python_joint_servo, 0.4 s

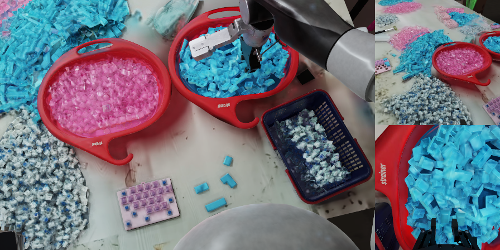R joints 104 21 -133 -58 44 22 63, 537 -193 115, 0 0 -100, 100 3 0, 27. L joints 78 34 -83 -127 -56 31 -50, 248 435 269, 74 -30 -60, -36 -93 2, 69. Camera 130 48 1072, 28 -6 -96, -22 -98 0
right.servo_j([1.810, 0.373, -2.327, -1.009, 0.773, 0.392, 1.101])
right.gripper.move(0.027)
left.servo_j([1.367, 0.596, -1.445, -2.210, -0.972, 0.548, -0.878])
left.gripper.move(0.069)

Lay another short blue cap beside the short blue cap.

right.servo_j([1.776, 0.364, -2.326, -0.985, 0.779, 0.391, 1.084])
